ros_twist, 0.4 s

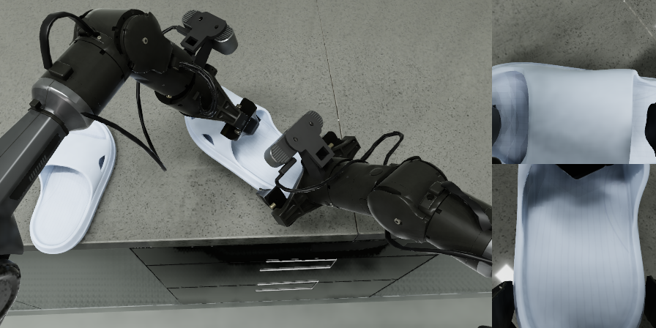R 259 -45 89, 47 49 -73, 72 -70 -1, 88. L 345 40 126, 23 -45 -86, -67 -71 20, 99. Camera 2 18 633, 45 -1 -89, -2 -100 0

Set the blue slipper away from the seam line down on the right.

right_twist: {linear: {x: -0.012, y: -0.052, z: 0.000}, angular: {x: 0.00, y: 0.01, z: -0.09}}
right_gripper: {position: 0.047}
left_twist: {linear: {x: -0.109, y: 0.116, z: 0.119}, angular: {x: -0.10, y: -0.26, z: 0.11}}
left_gripper: {position: 0.100}
